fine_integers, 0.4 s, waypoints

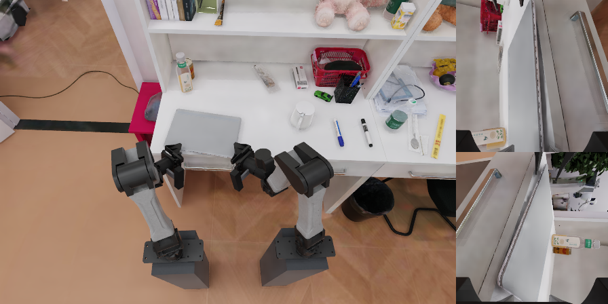R 387 -12 46, 64 70 -32, 26 19 95, 43. L 401 231 29, 65 -68 -34, -35 13 -93, 42. Camera -170 47 959, 51 -2 -86, -3 -100 0
38718,-1219,4641,8914,20918,15436,4297,40148,23098,2857,-10334,20806,-15563,4192

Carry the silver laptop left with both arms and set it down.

35768,-3524,447,10509,21312,14878,4201,37801,26084,921,-12118,20111,-14772,4240
